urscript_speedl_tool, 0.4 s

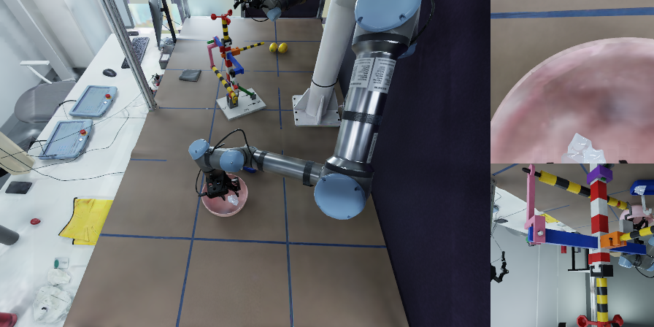R -37 537 1339, -50 22 -84, 86 -1 -51, 44. L -79 961 505, 31 94 -12, -95 30 -14, 60. Camera 1016, -1 82 58, 100 2 0

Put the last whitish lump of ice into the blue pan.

speedl(in_tool([0.000, 0.000, 0.000, 0.00, 0.00, 0.00]), a=5) # right
rq_move(126) # right
speedl(in_tool([0.000, 0.001, 0.009, 0.00, 0.00, 0.00]), a=5) # left
rq_move(81) # left
